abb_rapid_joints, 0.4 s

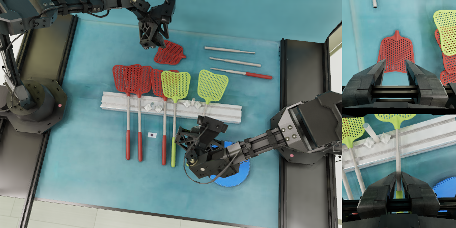R joints 26 24 18 -38 76 148, -29 -113 46, 69 -4 -72, -19 -97 -12, 8. L joints 44 23 8 -40 45 76, 279 40 80, -9 -55 -83, -99 13 2, 35. Camera -239 -27 897, 29 2 -96, 11 -99 1
T_ROB_R: MoveAbsJ [26.2,24.5,18.1,-38.0,75.9,148.0], vmax, fine, tool0;
T_ROB_R: g_MoveTo 8.0;
T_ROB_L: MoveAbsJ [43.9,22.9,7.6,-40.2,44.7,76.5], vmax, fine, tool0;
T_ROB_L: g_MoveTo 34.7;

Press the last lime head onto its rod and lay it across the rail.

T_ROB_R: MoveAbsJ [26.9,26.8,18.2,-38.8,75.4,149.5], vmax, fine, tool0;
T_ROB_R: g_MoveTo 0.0;
T_ROB_L: g_MoveTo 35.5;
